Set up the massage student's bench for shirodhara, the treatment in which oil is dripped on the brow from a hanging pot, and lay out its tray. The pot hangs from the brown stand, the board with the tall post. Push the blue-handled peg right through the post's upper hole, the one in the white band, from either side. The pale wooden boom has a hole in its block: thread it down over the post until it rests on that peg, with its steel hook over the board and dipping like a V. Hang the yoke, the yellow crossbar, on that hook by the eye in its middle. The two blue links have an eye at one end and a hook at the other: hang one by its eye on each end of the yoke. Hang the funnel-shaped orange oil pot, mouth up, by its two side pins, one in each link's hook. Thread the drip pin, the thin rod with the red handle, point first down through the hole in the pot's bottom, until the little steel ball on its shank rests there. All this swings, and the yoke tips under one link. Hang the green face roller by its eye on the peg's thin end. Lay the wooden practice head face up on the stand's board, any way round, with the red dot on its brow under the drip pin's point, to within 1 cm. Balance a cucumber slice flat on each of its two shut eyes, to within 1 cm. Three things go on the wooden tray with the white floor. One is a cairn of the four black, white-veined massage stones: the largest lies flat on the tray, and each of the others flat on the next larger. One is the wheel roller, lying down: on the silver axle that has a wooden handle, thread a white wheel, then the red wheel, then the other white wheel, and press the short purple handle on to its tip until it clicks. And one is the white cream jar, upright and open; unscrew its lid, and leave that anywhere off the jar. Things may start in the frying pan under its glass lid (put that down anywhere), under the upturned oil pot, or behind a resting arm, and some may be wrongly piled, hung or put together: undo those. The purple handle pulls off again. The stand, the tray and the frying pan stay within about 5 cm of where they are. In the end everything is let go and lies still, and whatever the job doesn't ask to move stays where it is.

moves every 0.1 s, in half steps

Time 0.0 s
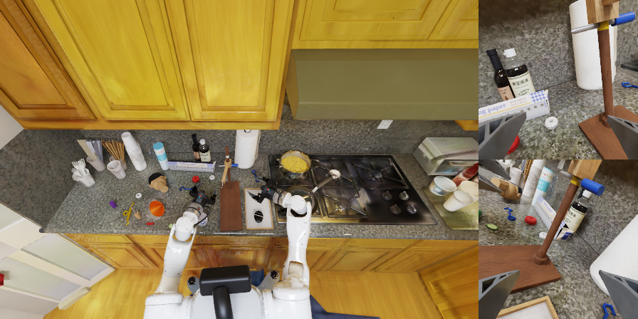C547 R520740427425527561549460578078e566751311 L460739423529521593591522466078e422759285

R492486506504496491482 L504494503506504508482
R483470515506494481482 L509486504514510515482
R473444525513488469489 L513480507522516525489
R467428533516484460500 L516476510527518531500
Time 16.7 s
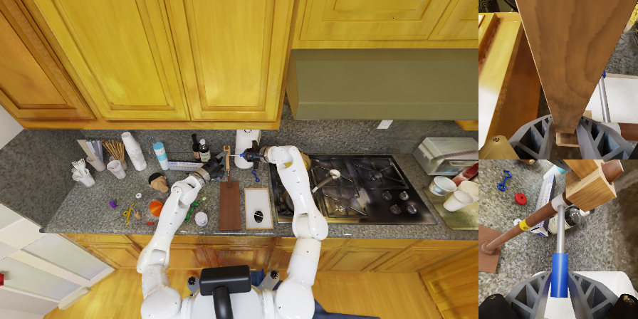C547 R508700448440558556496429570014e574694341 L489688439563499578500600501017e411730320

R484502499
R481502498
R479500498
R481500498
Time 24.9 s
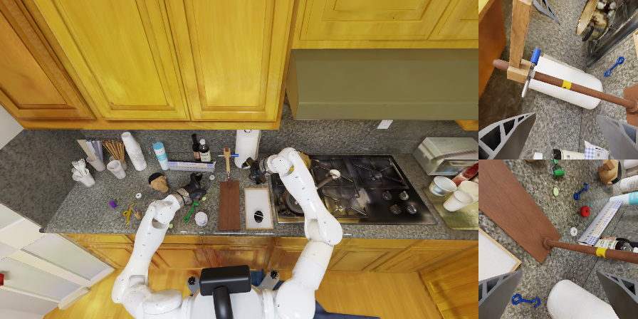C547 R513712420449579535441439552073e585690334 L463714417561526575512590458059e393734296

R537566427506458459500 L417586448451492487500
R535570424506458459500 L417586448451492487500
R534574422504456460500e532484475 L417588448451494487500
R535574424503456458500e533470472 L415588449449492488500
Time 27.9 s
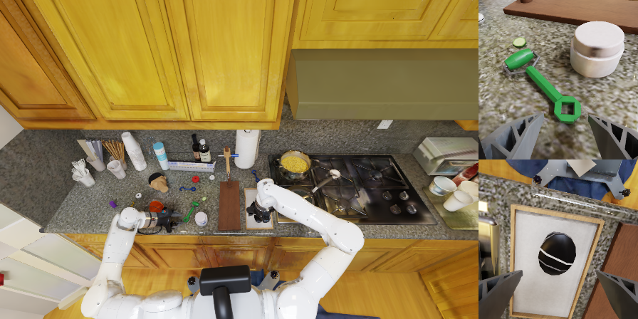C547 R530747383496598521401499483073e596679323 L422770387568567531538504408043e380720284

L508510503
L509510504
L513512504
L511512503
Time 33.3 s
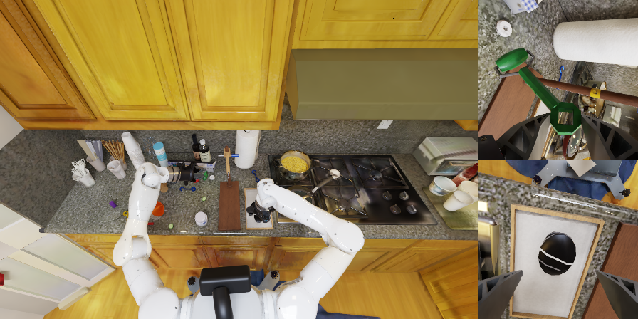C547 R530747383496598521401499483073e596679323 L458717429573551546541414530029e398706322

L524470524484484486490
L523466527484484486490
L526456534477476481490e547494534
L535448543470470477490e560488541
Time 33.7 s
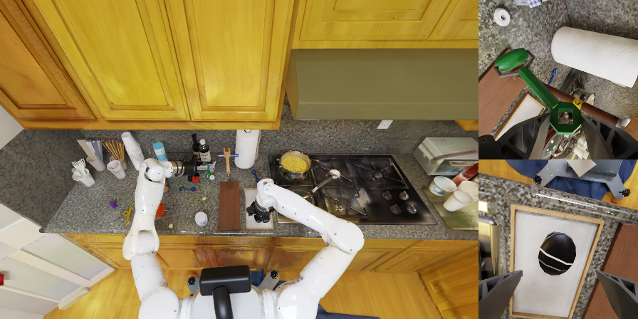C547 R530747383496598521401499483073e596679323 L462712434571551548527417548029e405705328

L539446541472472476490
L530450536477476481490
L522464529481480485490
L519470524483484489490e546484524
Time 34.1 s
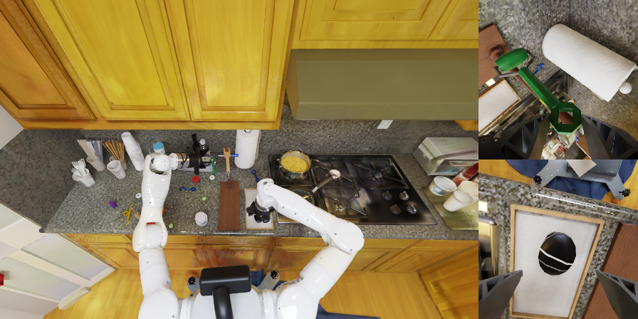C547 R530747383496598521401499483073e596679323 L468703442569551552504426567029e414700334

L514480518489488492490e541494519
L517476511493492490490
L505490506495496496490
L505496502
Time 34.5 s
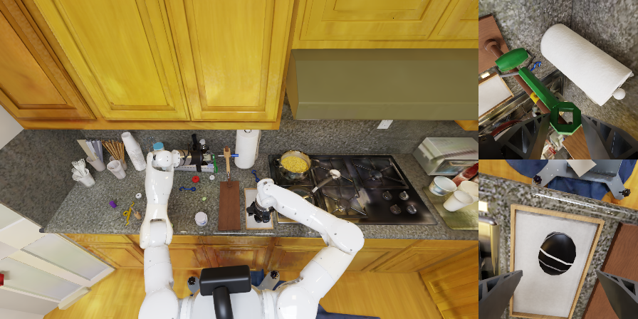C547 R530747383496598521401499483073e596679323 L470701444568551553498429571029e419699336

hold
L503496501
L503496501
hold
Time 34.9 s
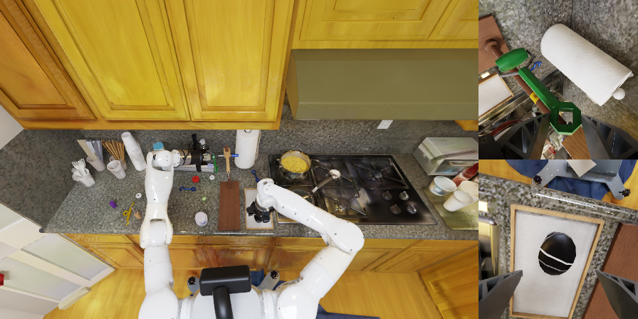C547 R530747383496598521401499483073e596679323 L470701444568551553498429571029e419698337

hold
hold
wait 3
L505496497
L509492495502498499490
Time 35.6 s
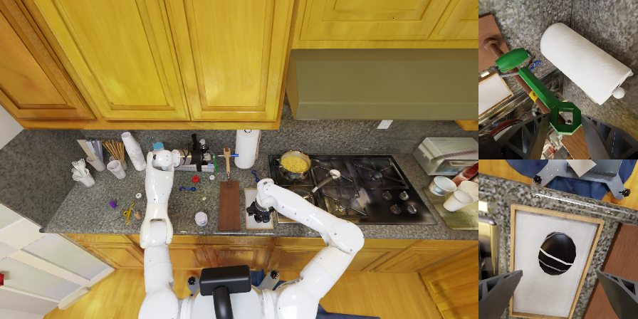C547 R530747383496598521401499483073e596679323 L470700444568551553498429571029e419698337

L517494498
L516500501
L519502502
L523502502e521510505
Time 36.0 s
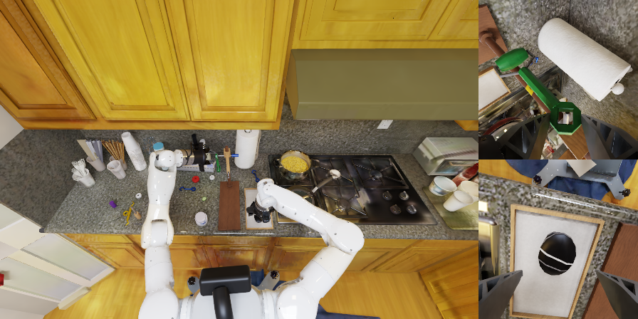C547 R530747383496598521401499483073e596679323 L474699444568550554497429570028e420700337

L516504501e519508506
L515500499
L512500501
L516500501
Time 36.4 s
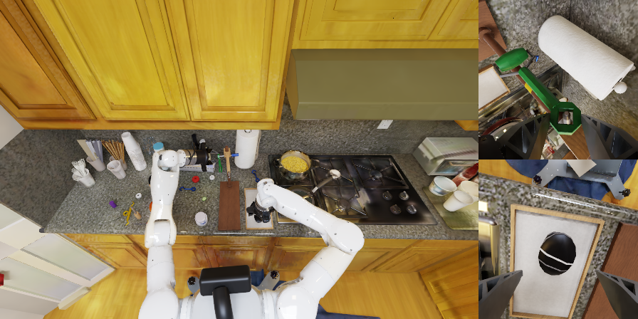C547 R530747383496598521401499483073e596679323 L477699444568550554497429570028e423701337

L516504501
L516506501
L513508500
L507506501498500501519
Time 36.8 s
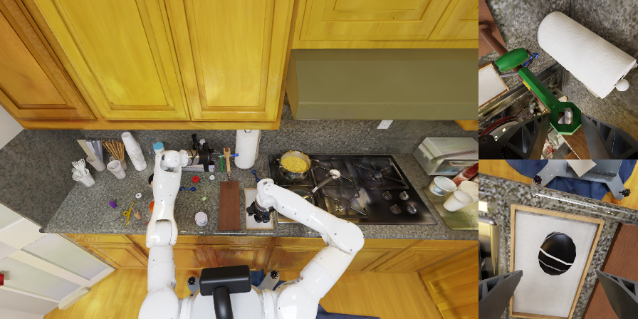C547 R530747383496598521401499483073e596679323 L479700444568550553497429570029e424701338

L501504502498498501519
L500502500501498502516
hold
L496506502
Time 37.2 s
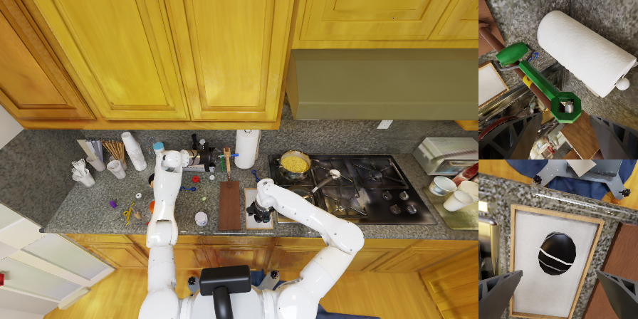C547 R530747383496598521401499483073e596679323 L480699444568550554497429570045e424702338

L495506503
L495506503
L495506503
L495506503
L495506503
L495506503
L496504502
hold
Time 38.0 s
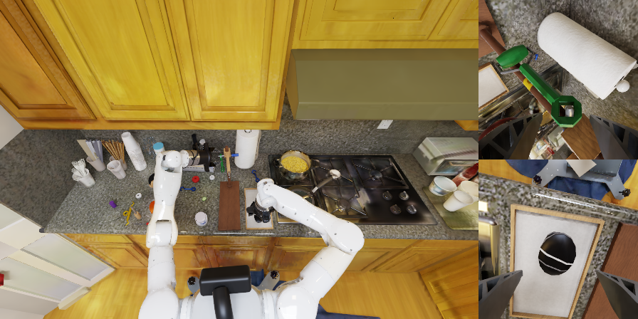C547 R530747383496598521401499483073e596679323 L480700444568550554497429570046e424702338

hold
hold
R499508503502510499500
R500518504501522497500
R499526503499526498500
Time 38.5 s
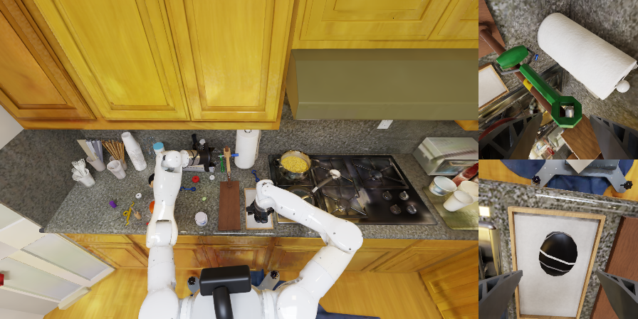C547 R530749384498598522400500494073e595678324 L480700444567550554497429570046e424702338

R501528502499526498500e486476507
R503530505501522497500e487472505
R505524509503516496500
R499516507502510499500
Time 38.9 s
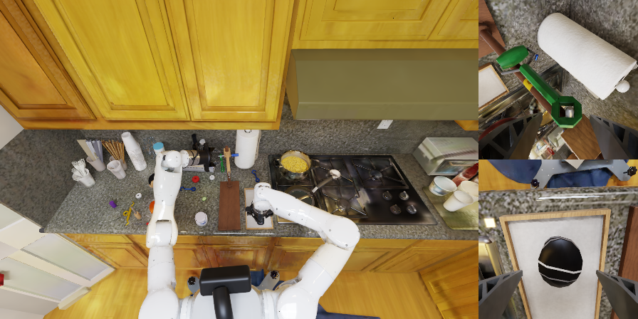C547 R530754385502597522400501508073e593676325 L480700444567550554497429570046e424702338

R500518504
R500518504e491478500
R502518504e491472500
R504510507
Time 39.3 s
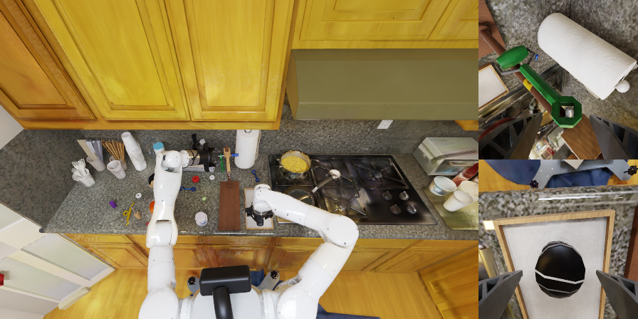C547 R530758385502598522400500509073e592673326 L480700444567550554497429570046e424702338

R501504506
R500508504
R500514504
R499512503e492484502
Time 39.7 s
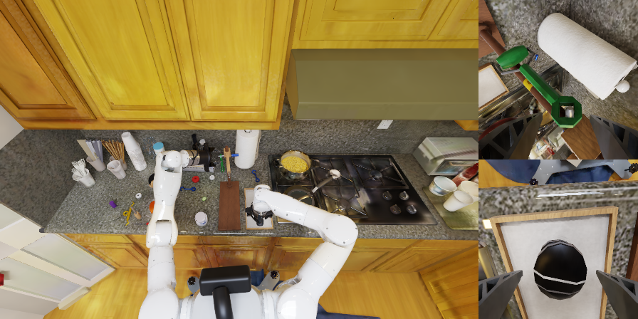C547 R530760386502598522400500509073e592673326 L480700444567550554497429570046e424702338

R500506500500500500460e493482499
R502496504502500499460
R499496503500500500460
R498500501500500500460
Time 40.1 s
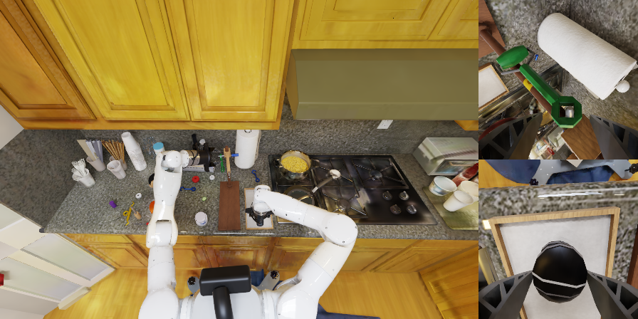C547 R530760386502598522400500509050e591671326 L480700444567550554497429570046e424702338

R498500501500500500460
R498500501500500500460
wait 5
R501478502 L485490488
R501456502 L468478476
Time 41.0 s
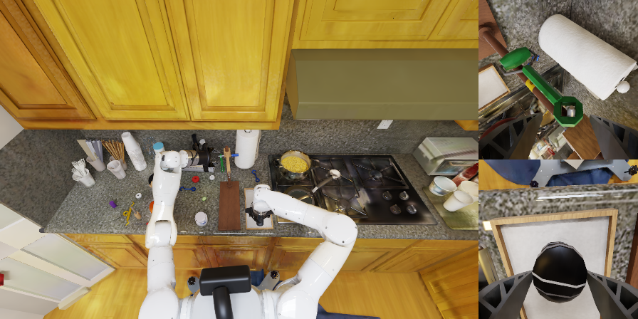C547 R530758385502598521400500509050e590670326 L477699443567551554497429570046e422703337

R498448521502506499490 L457470468504500503532
R493452539503512501490 L458470466509500504532
R488490573502520499490e446480535 L467490467523496515519
R485522598502526499490e424494553 L478510471535494525500
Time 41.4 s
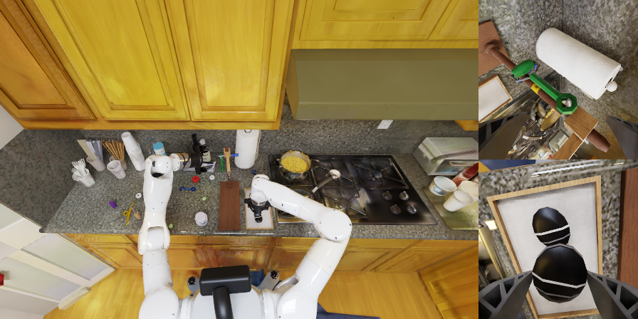C547 R528753396504597522402500520050e584668330 L469696437562549562501421562076e414708332

R483542603499530498490 L491524469542492533500
R482548600497530499490 L492530468545492535500
R482546588498526501490 L496532466545492535500
R483542576500522500490 L496536466543492536500e449554432
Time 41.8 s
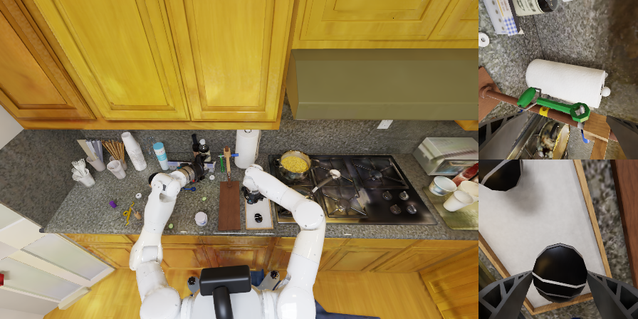C547 R526760416508597521408500539050e567672340 L465700432545539581518408534076e405722321

R486532559499516498490 L499534467542492534500e453546430
R486528548497514499490 L498536465542494534500
R492520533497510499490 L500536464542494534500
R494514523500508500490 L496538466542492534500
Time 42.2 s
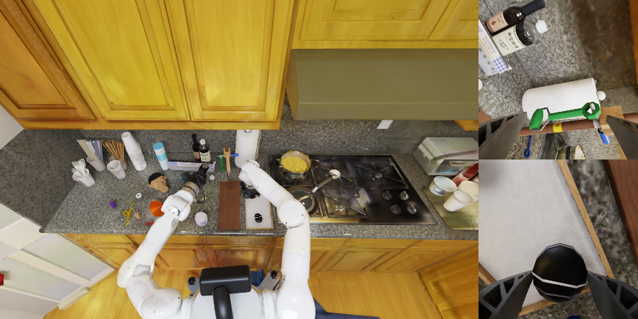C547 R524765425511598519412500548050e556678345 L462705427530519593540409506076e396729306

R496508509 L498542465540498538500
R496504502 L497546463538502539500
L493546465534506541500
Re493488499 L492552463529512543500
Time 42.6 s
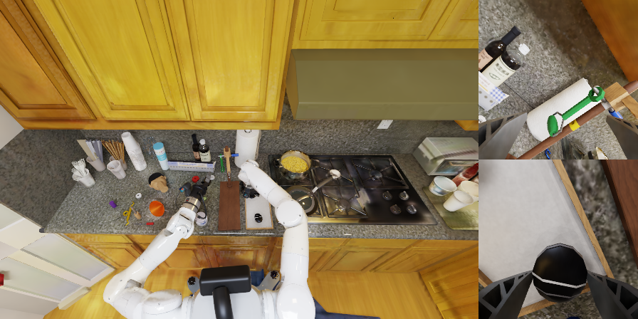C547 R523766426511598519413500549050e554679345 L460712421530500596565426480076e388730292

Re492486497 L487548466524518546500
R504494503 L485548467518522547500
R501494502 L482544469516524548500e465452455
L480544470514524549500e471452461
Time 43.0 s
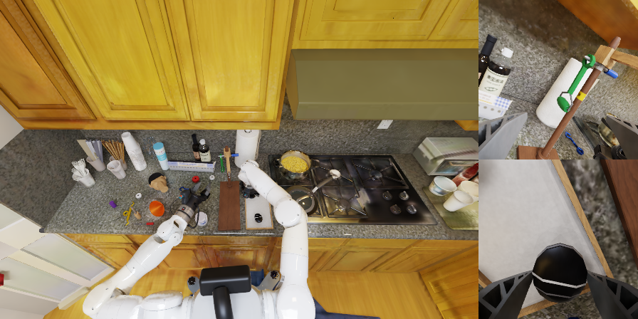C547 R524766426511598519413500549050e554678345 L459720413546499589580456458076e380720282

L477540473514524549500
L477536473516524548500
L478540471511524548500
L477542469507526548500
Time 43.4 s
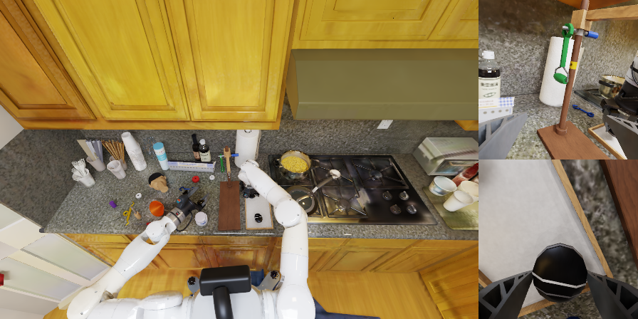C547 R523765426511598519413500549050e554677345 L455728407561510579579490440076e376710277

L477538469501528549500
L475538470495526547500
L475534470485526546500
Re493490499 L475534468477526543500
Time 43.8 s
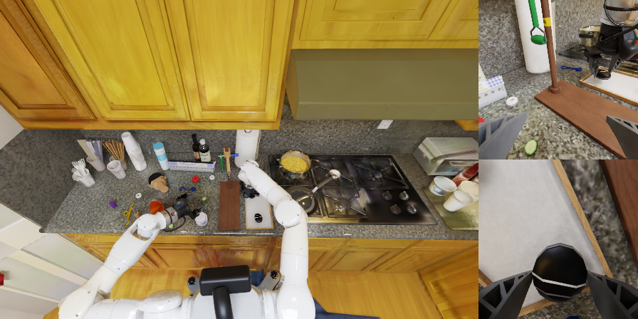C547 R523765426511598519413500549050e553677345 L451739398568539562564509424076e375705277

Re492488497 L476524472475522540500
L482522473473522539500
L486522473472522537500
L485520476471520535500
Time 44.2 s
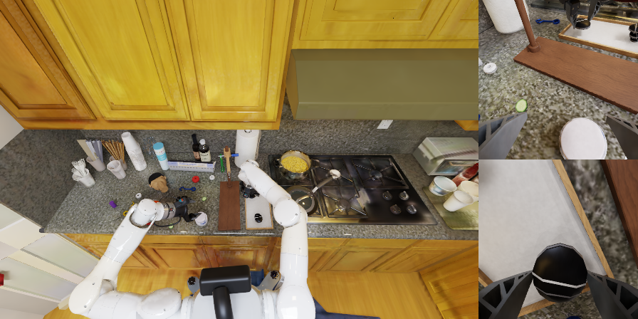C547 R524765426511598519413500549050e553676345 L447747391560570539548508413076e377707287

L489518479474518532500
L493516481478516527500
L493514486482514523500
L496512488485512519500
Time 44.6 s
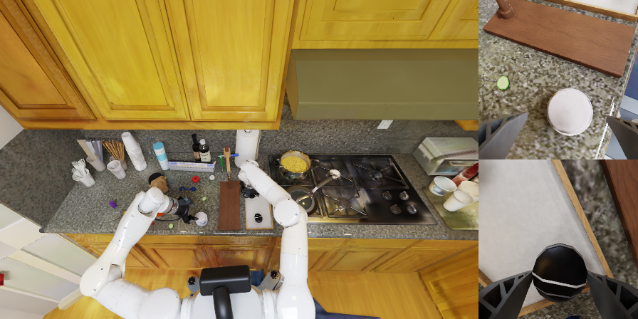C547 R524765426511598519413500549050e553676345 L444751386548585521537501407076e380705298

L498508492489508513500
L500506496493504508500
Le500480509
Le499482503
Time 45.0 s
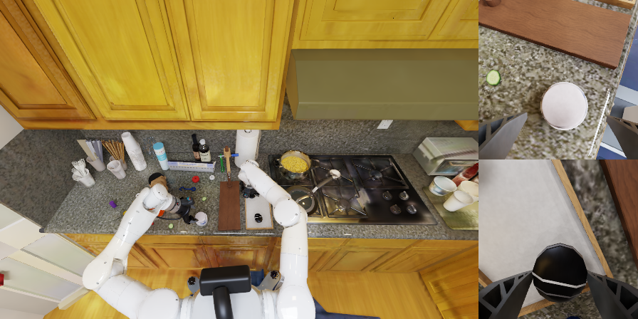C547 R524765426511598519413500549050e553676345 L444752385545588515534499406076e381703302

L496498502
hold
hold
L501496502
L501496502
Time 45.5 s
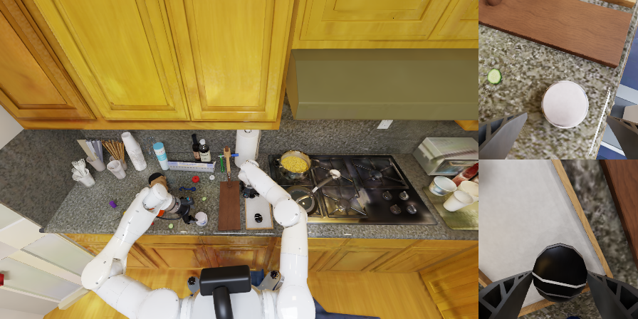C547 R523765426511598519413500549050e553676345 L444752385544588515534499406076e381702302

hold
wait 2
R500508500498500501490
R499516498
R502520499496500502490
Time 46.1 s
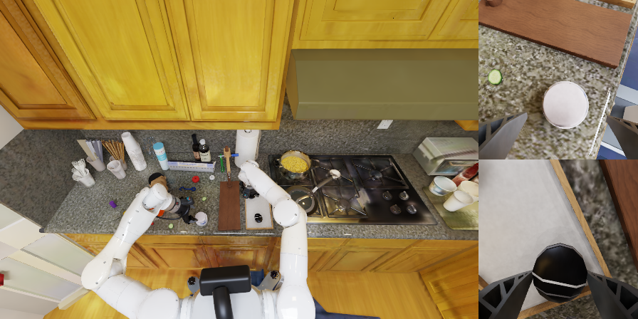C547 R523767426510598518412500548050e552677345 L444752385544588515534499406076e381702302

R502512499
R503512501
R500514500
R503510501
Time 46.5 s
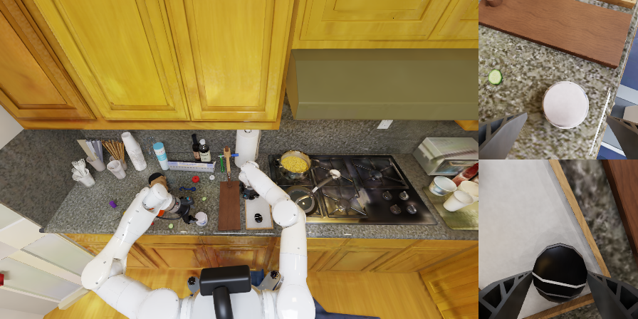C547 R523769425509598517412500548050e552678345 L444752385544588515534499406076e381702302

R505508502
R504508503
R505508502500502500516
R505504502500502500516
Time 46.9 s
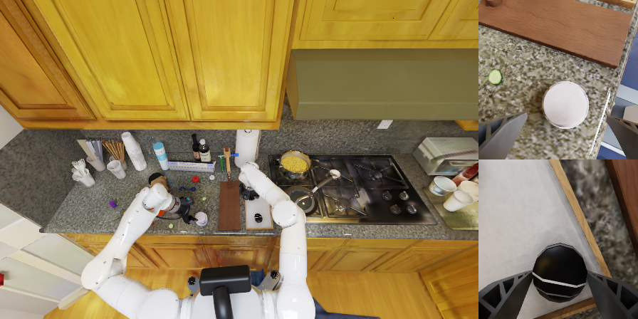C547 R523770425509598517412500548056e552679346 L444752385544588515534499406076e381702302

R504500503500502500514
hold
hold
hold
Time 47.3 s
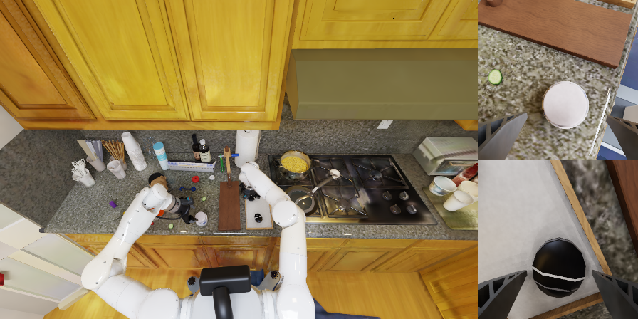C547 R523770426509598517413500549064e552678346 L444752385544588515534499406076e381702302

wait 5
R498480496
R496458493
R495438487502496499500
R499434480502492499500
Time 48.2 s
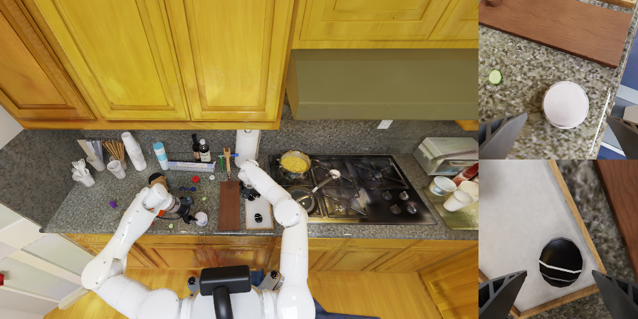C547 R522763423510598517412501547064e555674344 L444752385544588515534499406076e381702302

R506448454503472501500
R514462432503456501500
R524470416502446499500
R525472413503444501500
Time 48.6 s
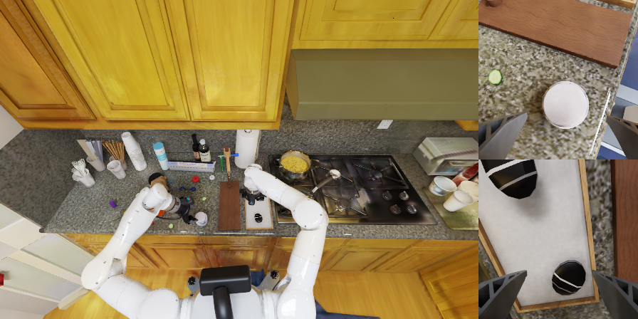C547 R524756409504598520401501516064e570665336 L444752385544588515534499406076e381702302

R524476411503446501500
R525478413503446501500
R519480423503452501500e583514448
R515482434501460502500e572522452
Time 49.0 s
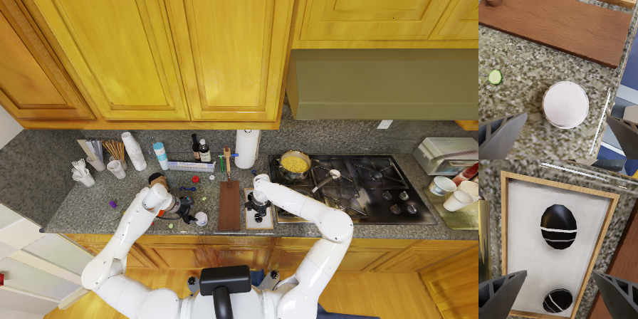C547 R528753394498598521402501483064e586663326 L444752385544588515534499406076e381702302

R510488445501468502500
R510492454501472502500
R506490468501480502500
R505494479501488502500
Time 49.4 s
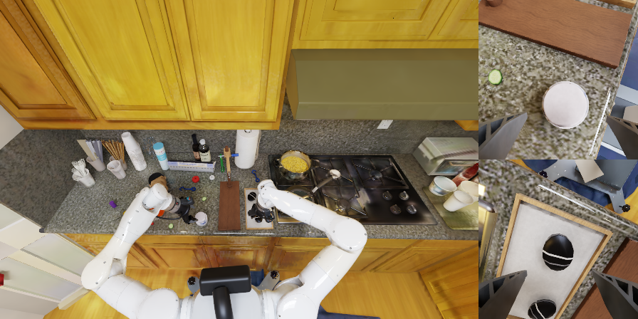C547 R530751384493598519407501462064e594667320 L444752385544588515534499406076e381702302

R502496490503494501500
hold
hold
hold
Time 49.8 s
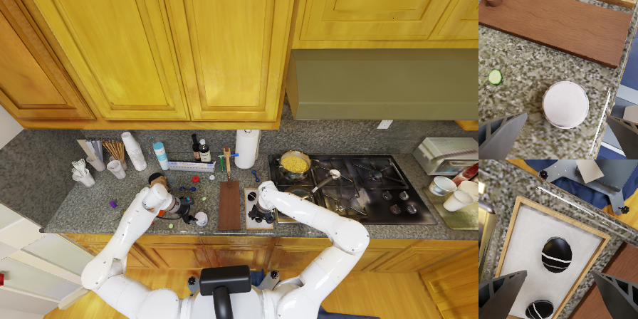C547 R530751383492598520408501461064e595667319 L444752385544588515534499406076e381702302

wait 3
R500518504500504500500
R500536509500508500500
R502534504
R503532501
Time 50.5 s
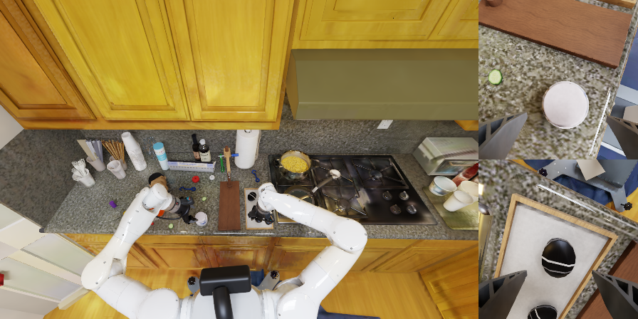C547 R530756384493597521407501464064e595669320 L444752385544588515534499406076e381702302

R500530504
R499530503498502501500
R499518503
R499514503e493490504
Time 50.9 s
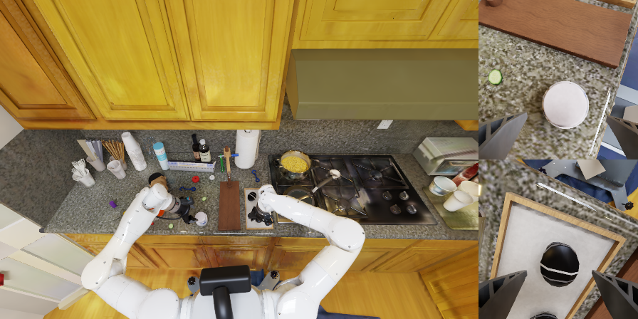C547 R530760385492598521406500465064e595671321 L444752385544588515534499406076e381702302

R499514503e491488505
R502514504
R500512504
R502516504
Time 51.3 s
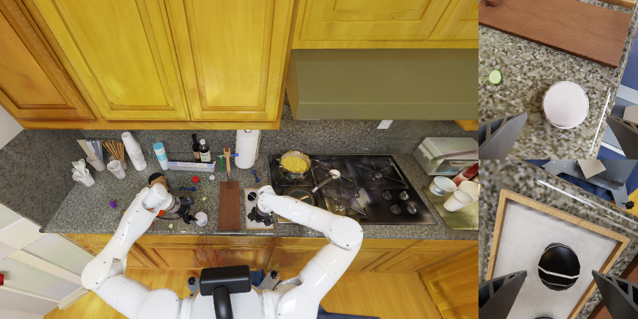C547 R530762386492597521407500465064e594670322 L444752385544588515534499406076e381702302

R501518502
R501512502500502500460
R500506500500500500460
R502504499499500498460e495492503
